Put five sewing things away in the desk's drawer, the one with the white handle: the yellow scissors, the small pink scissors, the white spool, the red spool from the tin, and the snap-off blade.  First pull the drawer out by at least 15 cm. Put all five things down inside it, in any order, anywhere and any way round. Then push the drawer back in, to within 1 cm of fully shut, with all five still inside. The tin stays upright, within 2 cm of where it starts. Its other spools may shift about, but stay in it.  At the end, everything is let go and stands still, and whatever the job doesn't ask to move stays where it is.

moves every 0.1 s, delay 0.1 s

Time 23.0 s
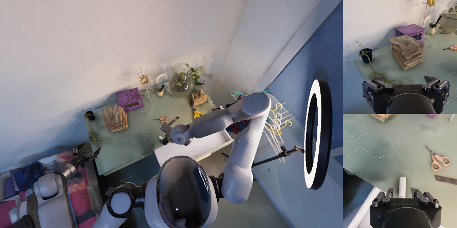C563 R482760333467591525558499581041e586648331 L382738318523556580597498474102e402707177

R498508501
R499507502
R499508501
R498508501
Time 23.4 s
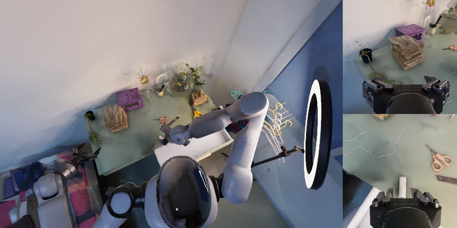C563 R482763334467591525558499581041e584650332 L382738318523556580597498474102e402707177

R498507501
R498507502
R498508502
R499507501e500512505
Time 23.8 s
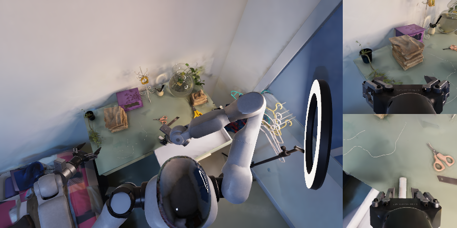C563 R481765334467591525558499581041e583651334 L382738318523556580597498474102e402707177

R499506500e501511505
R499504500
R500503501
R500504502
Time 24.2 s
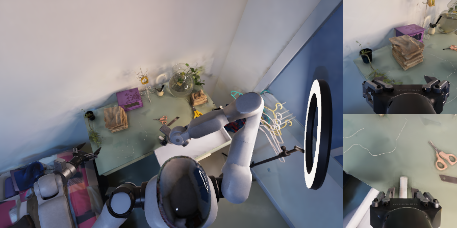C563 R481767334467591524558499581041e583654335 L382738318523556580597498474102e402707177

R501505502
R501506501
R500500500500500500500
R500500500
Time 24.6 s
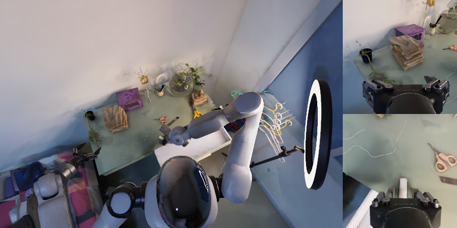C563 R480767335466591525558499581041e583655335 L382738318523556580597498474102e402707177

hold
hold
R500501500500500500460
R500501500500500500460
R501501500500500500470
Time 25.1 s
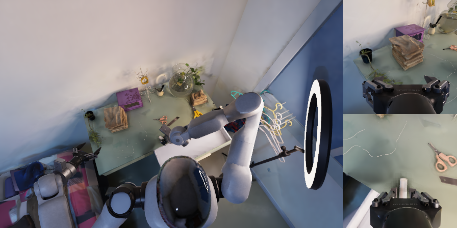C563 R480767335466591525558499581024e583655335 L382738318523556580597498474102e402707177

R501500500500500500482
R500500500500500500482
R500500500500500500482
R502489499
R504478497
R504470487
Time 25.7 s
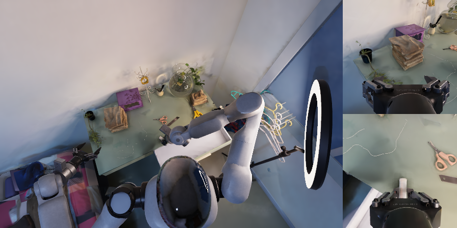C563 R481766334467591524558500581019e584653334 L382738318523556580597498474102e402707177

R505470475
R503481481
R500492495
R499498501
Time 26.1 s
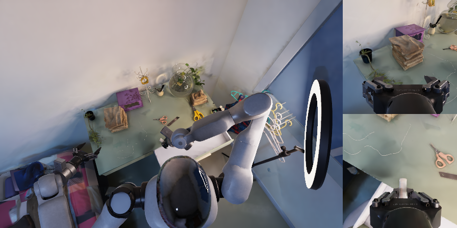C563 R482757327466591524558499582019e586648331 L382738318523556580597498474102e402707177

R499498501
R499498501
R499498501
R499498501
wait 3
R502502496499498499490e497494498
R510509485498492495490e490481492
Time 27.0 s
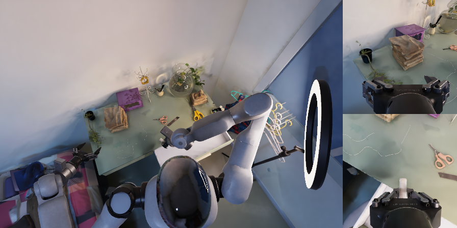C563 R482757327466591525558500582019e586646330 L382738318523556580597498474102e402707177

R523517473496486490490e482467485
R536520469494485486490e479460479
R540517476494489486490e480462477
R531511486496494490490e486474483
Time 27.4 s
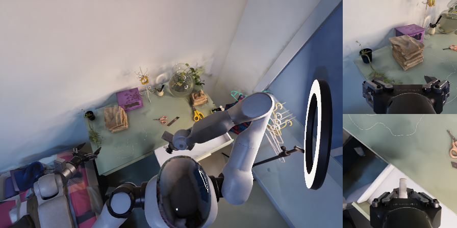C563 R491762316475596512542500591019e581635325 L382738318523556580597498474102e402707177

R515505495499498495490e493489492
R505502499
R502501499
hold
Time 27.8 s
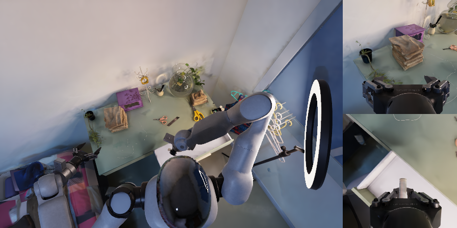C563 R497764314480598509539499592019e576631322 L382738318523556580597498474102e402707177

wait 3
R500516502e492510510
R500550505e474533530
R501578500e460554543
R505569491e465551534
R504534491e483526515
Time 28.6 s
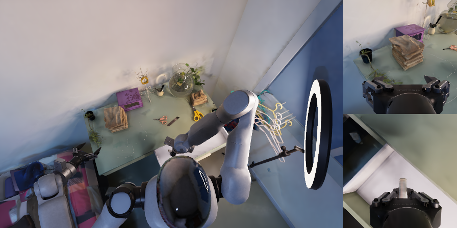C563 R496784315480597510539498592019e568642332 L382738318523556580597498474102e402707177

R500508498
R498500502
R499500501
hold
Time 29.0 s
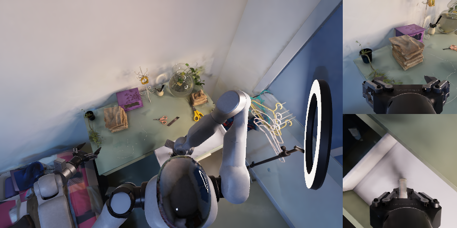C563 R497789313481598509539499592019e565647335 L382738318523556580597498474102e402707177

R499500500500500500516
R499500500500500500516
R499500500500500500513
hold
hold
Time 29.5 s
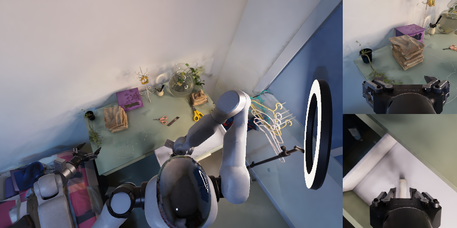C563 R497789314481598509539499592033e565647335 L382738318523556580597498474102e402707177

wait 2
R500480500
R500460500
R498449502e538474480
R499449501e539476478
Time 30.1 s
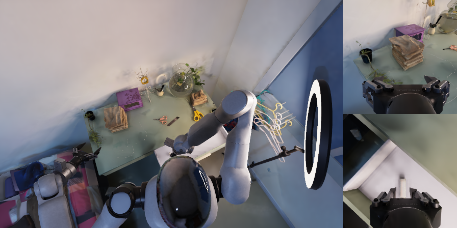C563 R497780313482598508539499592033e569641331 L382738318523556580597498474102e402707177

R495458515499504502540
R491468529498507502540
R493483525500506501535
R496493511501502501516e501493495
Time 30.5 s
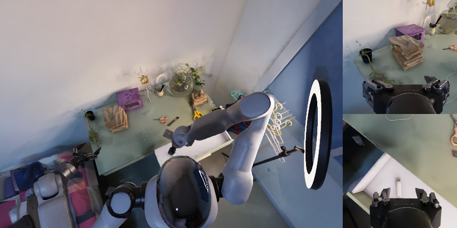C563 R496765319481598507544502590068e580634324 L382738318523556580597498474102e402707177

R500499501500500500506
hold
hold
hold
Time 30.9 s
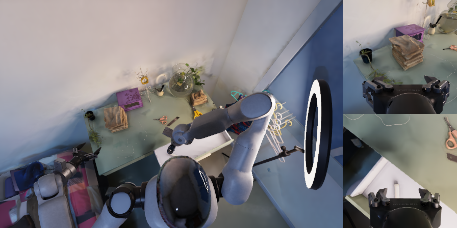C563 R495764321481598508545501589079e580633323 L382738318523556580597498474102e402707177

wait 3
R497499502500500501500e501500500
R489498509500499504500e500501501
R479497520501497507500e499502502
R472495530501496508500e497504504
R468494537501495509500e496505505
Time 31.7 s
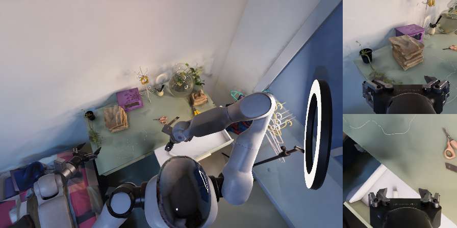C563 R490763326474596508541504591079e580633323 L382738318523556580597498474102e402707177

R468493543502494510500e495506506
R471493546503492509500e495506506
R478493548503491507500e495507506
R486494548503490505500e495507506
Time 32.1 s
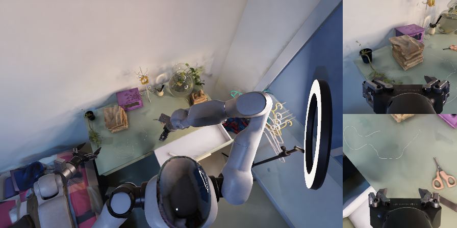C563 R478760342461592507529505596079e578635325 L382738318523556580597498474102e402707177

R494497547504490503500e495507506
R502499544503490500500e495507506
R509501539502490498500e495507506
R514502536502492497500e496506505
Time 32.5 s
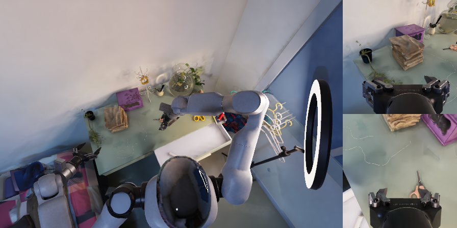C563 R477758359458591503512502599079e576637327 L382738318523556580597498474102e402707177

R515503529502494496500e497505504
R513503522501495497500e497504503
R508502513500497498500e498502502
R504502506e499501501
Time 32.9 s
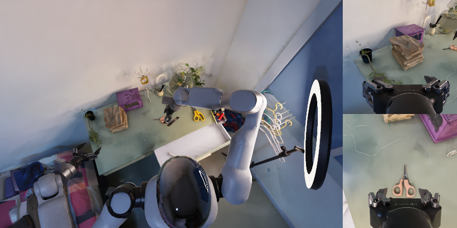C563 R483759369462592501503500600079e575639329 L382738318523556580597498474102e402707177

hold
R501502499
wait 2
R499510499e498505503
R496525498e494513509
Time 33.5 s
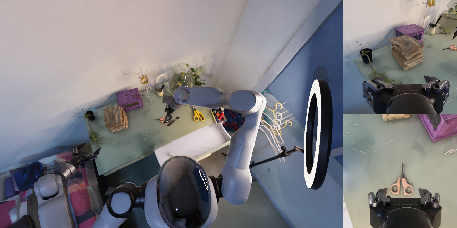C563 R483759370462592501503500600079e575639329 L382738318523556580597498474102e402707177

R496529498e492515510
R498516498e496508506
R499503501
R499499502
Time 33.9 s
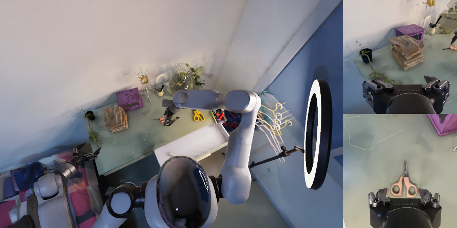C563 R482767369462593501502500600079e572644332 L382738318523556580597498474102e402707177

R499499502
hold
hold
R499499500501500500460
R500500500501500500460
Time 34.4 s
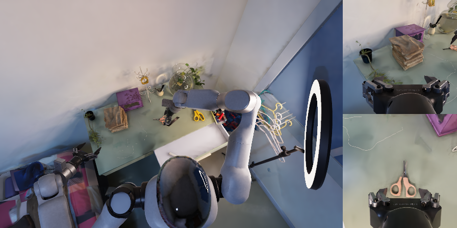C563 R482767370462593501503500600074e572644332 L382738318523556580597498474102e402707177

R500500498500500500460
R500500500500500500460
R500500500500500500460
R500500500500500500460
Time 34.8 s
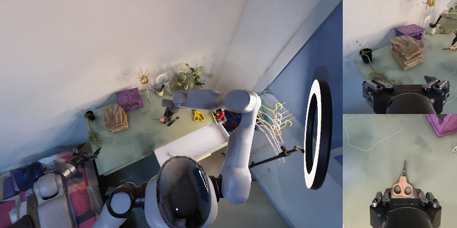C563 R482767369462593502502499600051e573643332 L382738318523556580597498474102e402707177

R502489500
R505478500
R507467488
R509463475
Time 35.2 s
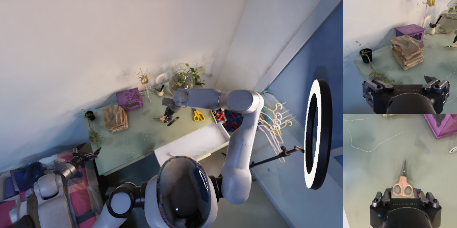C563 R483762369463593501503499600051e574640330 L382738318523556580597498474102e402707177

R505476481
R502492494
hold
hold
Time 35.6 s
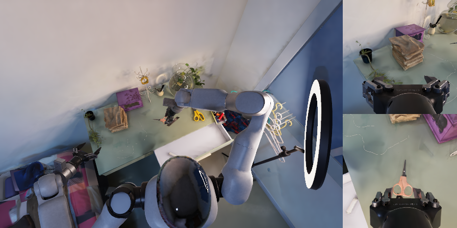C563 R485754363462593501502499600051e578635325 L382738318523556580597498474102e402707177

hold
R502501500e500499499
R507504498501497500490e499495497
R514508496503492500490e497490493
R523511491503488499490e495486489
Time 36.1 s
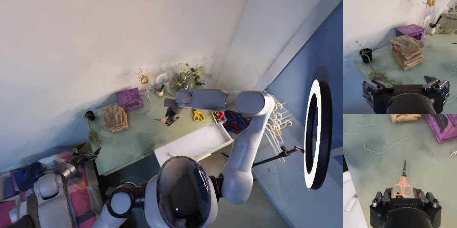C563 R485754363462592502501498600051e578634324 L382738318523556580597498474102e402707177

R532513485502486498490e493482486
R541513479501484497490e492480483
R550513473499482496490e492479481
R557510468497482496490e491478480
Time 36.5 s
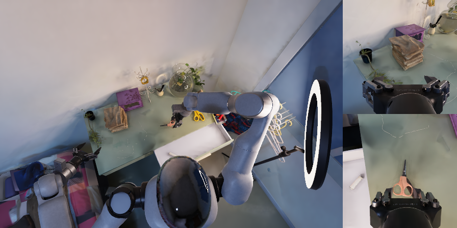C563 R499759355463593496476495597051e576626318 L382738318523556580597498474102e402707177

R562506464495482495490e492478478
R564501460494483495490e492480478
R562497459493485496490e493481478
R557494460492488496490e493484480
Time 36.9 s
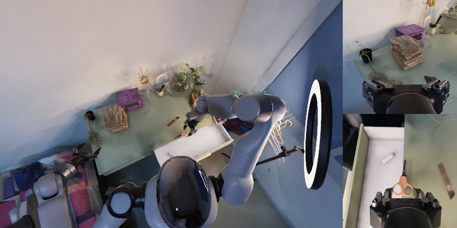C563 R522761339470593480451503587051e573618310 L382738318523556580597498474102e402707177

R548492464493490497490e494487483
R537492472495493498490e495490486
R523495483496496498490e497494492
R510498493e498498497
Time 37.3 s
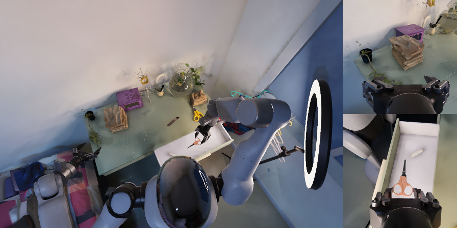C563 R539758326476592468440512579051e571614304 L382738318523556580597498474102e402707177

R502499498
hold
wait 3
R501509501e499505508
R501533504e496519527
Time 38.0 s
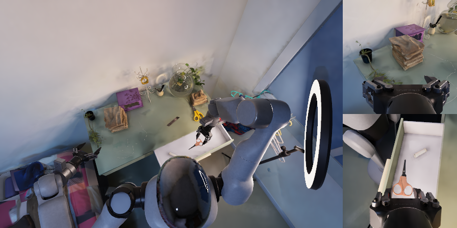C563 R540758325478592467439513578051e570615305 L382738318523556580597498474102e402707177

R501560505e493537548
R501575500e492549556
R501571494e493551549
R500549492e496537532
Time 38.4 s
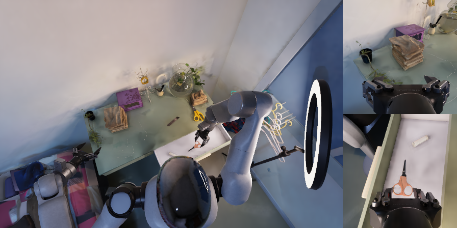C563 R541781326477592468440513579051e569627320 L382738318523556580597498474102e402707177

R500521495e498517513
R499505500
R499501502
R499501502
